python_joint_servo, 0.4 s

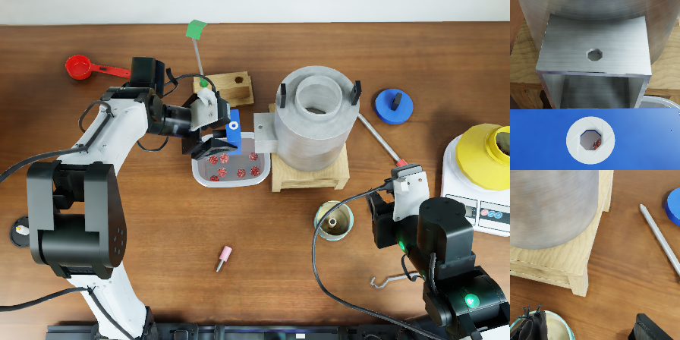R joints 15 36 27 -27 0 0, 247 -179 184, 78 22 -59, 27 -96 0, 33. L joints -3 113 78 -42 56 77, 391 93 136, 9 -84 -54, -99 -11 0, 68. Camera 30 33 898, 35 1 -94, 1 -100 -1
right.servo_j([0.268, 0.632, 0.469, -0.473, -0.001, 0.004])
right.gripper.move(0.033)
left.servo_j([-0.049, 1.970, 1.362, -0.730, 0.976, 1.339])
left.gripper.move(0.068)

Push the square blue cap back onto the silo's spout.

right.servo_j([0.266, 0.632, 0.484, -0.477, -0.007, -0.001])
right.gripper.move(0.034)
left.servo_j([-0.076, 1.974, 1.338, -0.668, 0.955, 1.280])
left.gripper.move(0.027)
